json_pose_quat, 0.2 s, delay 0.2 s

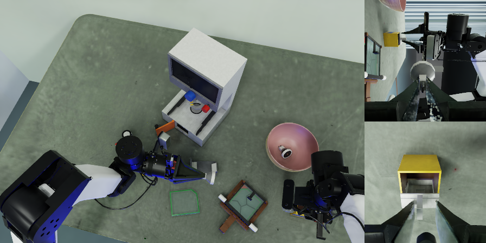R 326 -309 63, 3 -23 -97, 100 0 3, 22. L 316 2 129, 1 -100 -1, 2 -1 100, 7. Camera 159 7 787, 40 10 -91, 24 -97 -1
{"right": {"position": [0.326, -0.309, 0.063], "rotation": [0.092, 0.703, 0.701, -0.072], "gripper": 0.022}, "left": {"position": [0.316, 0.002, 0.129], "rotation": [0.704, 0.710, 0.010, -0.001], "gripper": 0.007}}

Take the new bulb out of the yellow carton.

{"right": {"position": [0.317, -0.300, 0.087], "rotation": [0.064, 0.703, 0.704, -0.073], "gripper": 0.026}, "left": {"gripper": 0.000}}
